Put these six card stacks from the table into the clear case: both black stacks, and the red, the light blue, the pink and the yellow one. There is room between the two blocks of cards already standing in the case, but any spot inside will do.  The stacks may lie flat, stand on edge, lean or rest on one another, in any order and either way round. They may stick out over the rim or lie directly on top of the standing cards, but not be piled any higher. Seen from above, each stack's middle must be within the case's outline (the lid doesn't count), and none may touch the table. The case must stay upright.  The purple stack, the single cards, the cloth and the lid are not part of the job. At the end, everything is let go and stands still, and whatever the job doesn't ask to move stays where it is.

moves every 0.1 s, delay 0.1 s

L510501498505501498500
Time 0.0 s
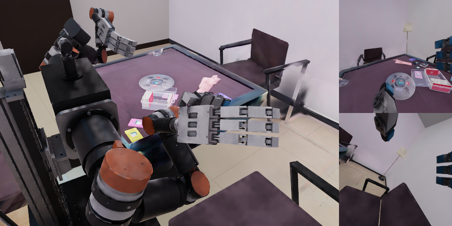C535 R555604400581536546451498587142e526672389 L441628605581536547558471424144e397652619

L520501497509502495500
L535502493516504491500e499504498
L548503489523506488500e499505497
L555507486529508487500
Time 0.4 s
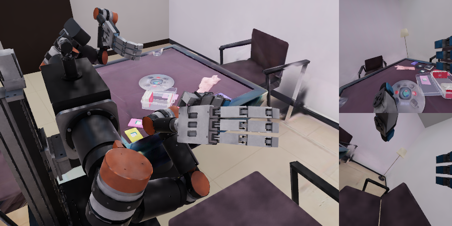C535 R555604400581536546451498587141e526672389 L454628603586515549551482416144e398653618

L561506482534510483500
L560507480536512482500e504504494
L557508481536513482500e498503497
L551509483537513482460
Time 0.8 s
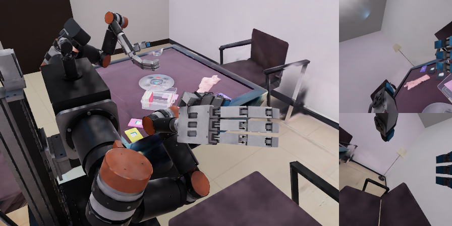C535 R555604400581536546451498587141e526672389 L484631595589461522533525409144e402655614

L548507482537514482460
L544508482537515484469
L541508482537515484465
L537507483537516485507
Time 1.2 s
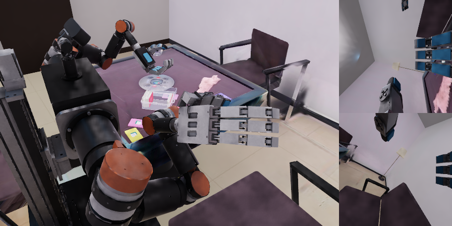C535 R555604400581536546451498587141e526672389 L502633588576440476527563427061e404656612

L534508484538516486500
L532508485539515486500
L529508485538515488500
L527509485539515489500
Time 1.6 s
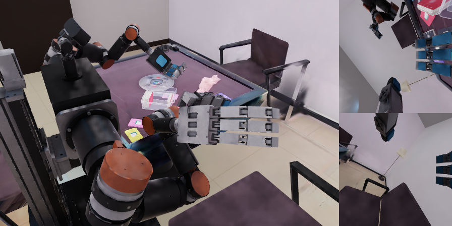C535 R555604400581536546451498587141e526672389 L518637581551457425530590469064e408654609

L526510486540515489500
L525511486540515491500
L524512486540515492500e519495484
L523515486540515494500e520497481
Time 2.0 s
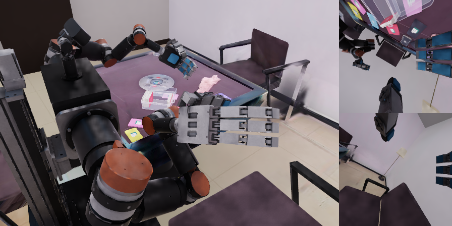C535 R555604400581536546451498587141e526672389 L529642575526510404544588521065e414650605

L523519485540515496500
L522520485541515497500
L521521485541515497500
L520524486541515498500e518499475
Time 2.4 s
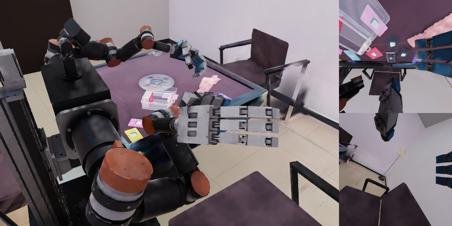C535 R555604400581536546451498587141e526672389 L540652568504574433560552561065e423646596

L519526486541514499500e518502472
L518528485540514500500
L517530487541514500500
L513531489535511500500
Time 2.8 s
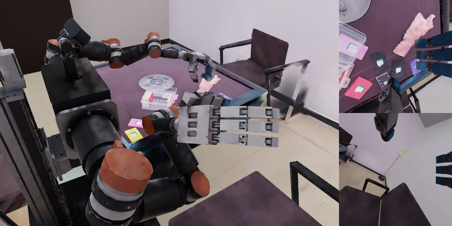C535 R555604400581536546451498587141e526672389 L549665564496600494575507566065e429645587

L510531490529509500500
L506526493520507501500
L503521495513504501500
L502511498506502500500
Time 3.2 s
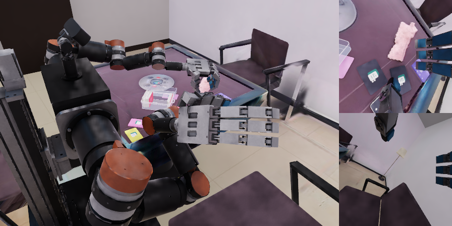C535 R555604400581536546451498587141e526672389 L552677561497596529581486556065e432645581

L500503499e500493502
Le500493502
hold
hold
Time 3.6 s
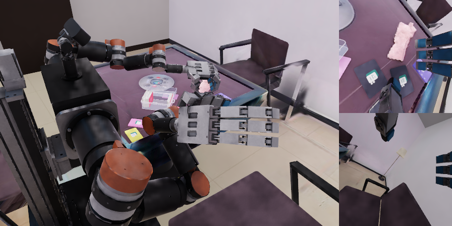C535 R555604400581536546451498587141e526672389 L552677561497596529582486556065e432644580

hold
hold
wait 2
L500509499
L500518498500501500500
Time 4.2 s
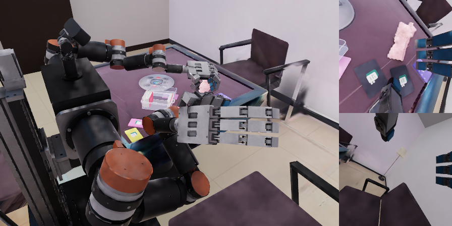C535 R555604400581536546451498587141e526672389 L552679561497596529582486556065e432645580

L499517498
L499513499
L500509499e500497500
L500506499e501495500
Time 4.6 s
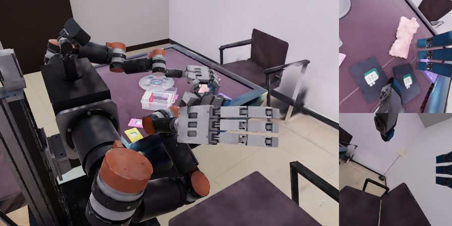C535 R555604400581536546451498587141e526672389 L552685560497596528582487555065e432648580

L500502501
hold
hold
hold
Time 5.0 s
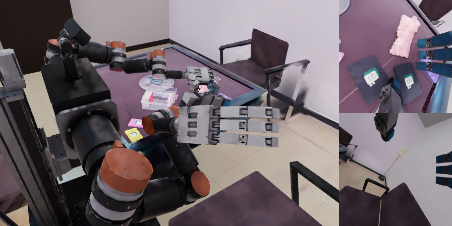C535 R555604400581536546451498587141e526672389 L552686560497596529582486555065e432647580

hold
L500501500
L500502500
L500502500
L500502500
L500502500
L500502500
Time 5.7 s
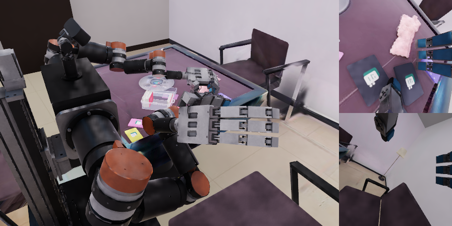C535 R555604400581536546451498587141e526672389 L552687560497596529582486555065e432647580

L500502500
L500500500
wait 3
L500501500500500500494
L500500500500500500494
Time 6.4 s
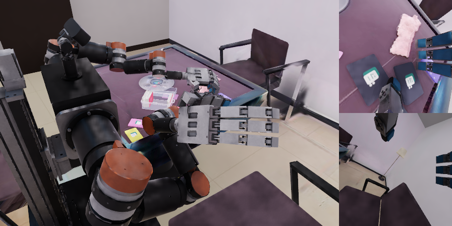C535 R555604400581536546451498587141e526672389 L552687560497596529582486555063e432648580

L500500500500500500495
L500500500500500500494
L500500500500500500494
L500501500500500500495
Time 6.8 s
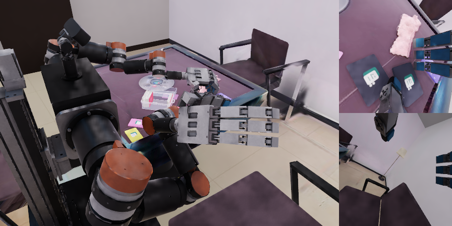C535 R555604400581536546451498587141e526672389 L552687560497596529582486555048e432647580

L500501500500500501495
L500501500500500502493
L500500500500500502493
L500500500499500502493
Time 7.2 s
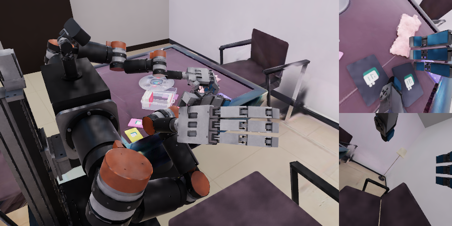C535 R555604400581536546451498587141e526672389 L552687560495596529583487555036e432646579

L501496500
L500493500
L500487500
L500483500
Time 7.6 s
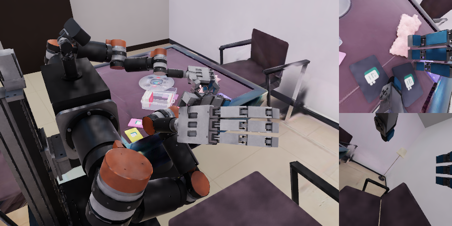C535 R555604400581536546451498587141e526672389 L552684560494596528583489555033e433643579

L500490500
L501498501
hold
hold
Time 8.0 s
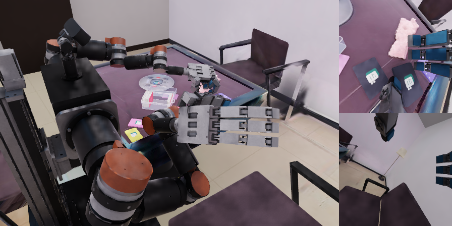C535 R555604400581536546451498587141e526672389 L552681560494596528583489555033e433642580

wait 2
L507496499500503494494
L514492498500506489494
L517488498500511483500
L520482497501516477500
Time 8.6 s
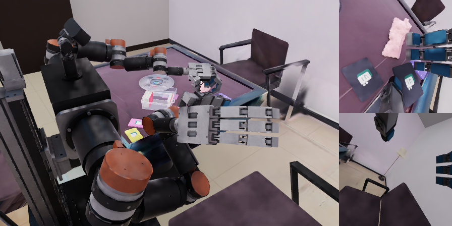C535 R555604400581536546451498587141e526672389 L556678559509595528585477548025e432645581

L510480497501521477500
L501476495500524478500
L485475496498526481500
L470474493496528485500e500496505
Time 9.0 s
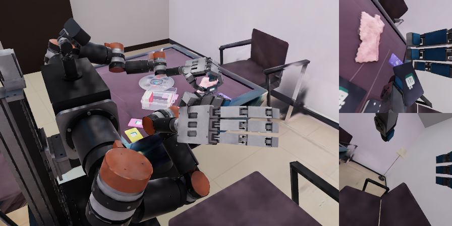C535 R555604400581536546451498587141e526672389 L557665555555583512582444513024e430649584

L456477493498529488500e497499509
L445480490497530490500
L441484491502528492500
L440484489506527493500
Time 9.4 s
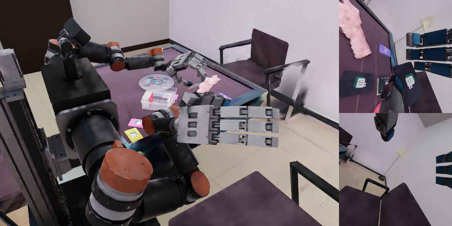C535 R555604400581536546451498587141e526672389 L533656549566573482569432477024e430646587

L439490490514527491500e498495509
L440492490520527489500e498494508
L447499491527525488500
L454504491532523486500
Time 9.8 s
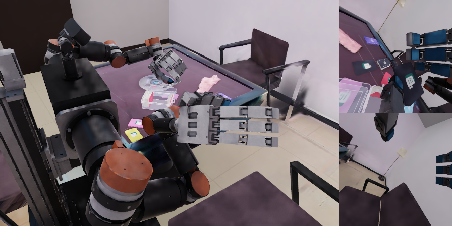C535 R555604400581536546451498587141e526672389 L506654544567570476539439432024e429642590

L468512494530518490500
L480519497527514493500e506495492
L488514497519510495500e507502490
L495509498511506496500
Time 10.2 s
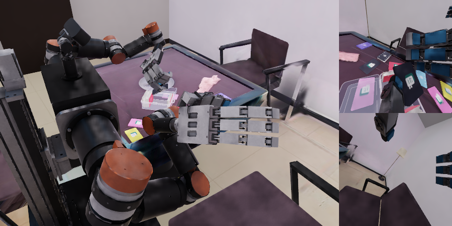C535 R555604400581536546451498587141e526672389 L496660542571569488516467407024e430637590

L497505500506503498500
hold
hold
hold
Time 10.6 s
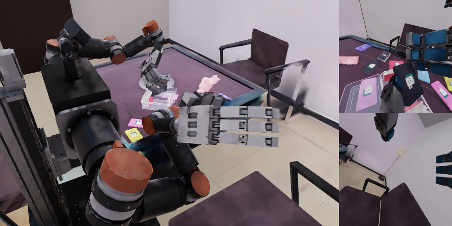C535 R555604400581536546451498587141e526672389 L495661542573568490512473404024e431638588

L500507500
L500514500499499501500
L499518500
L499521500
L500519500e501515494
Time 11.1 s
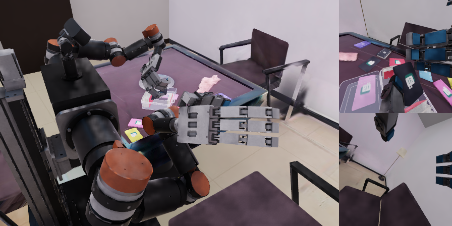C535 R555604400581536546451498587141e526672389 L495668542572568490513473405024e430641588

L500515500e502514493
L500509499
L500506500
L500503500500500500540
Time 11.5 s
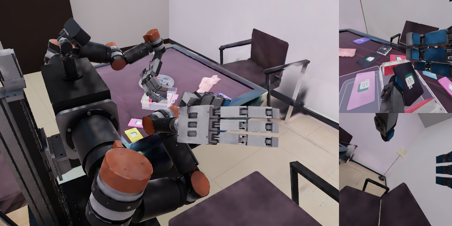C535 R555604400581536546451498587141e526672389 L495674542572569490513473405024e430645587

L500501499500500500540
L500500500500500500515
hold
hold
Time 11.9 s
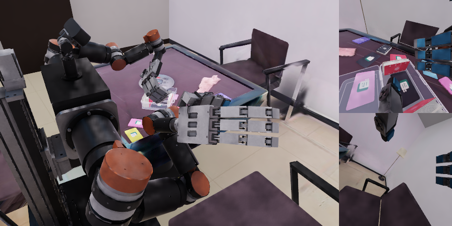C535 R555604400581536546451498587141e526672389 L495674542572569490513473405061e430646587

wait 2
L500499500
L500497500
L500490500
L500484500
L500477500
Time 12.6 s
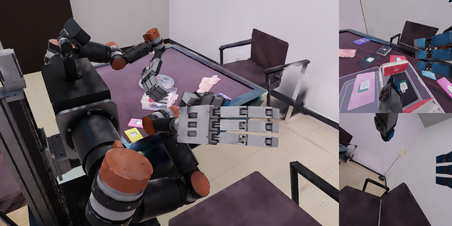C535 R555604400581536546451498587141e526672389 L495671542572569490513473405061e431644587

L500471500
L504471501492498500500
L507472501483495500500
L516476504470489504500e498518501
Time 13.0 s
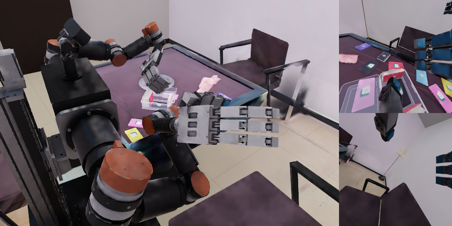C535 R555604400581536546451498587141e526672389 L496657542572567484516460410061e431642587

L525480507460484507500e497532498
L536480508460481512500
L545482510462481516500
L554480509465481518500
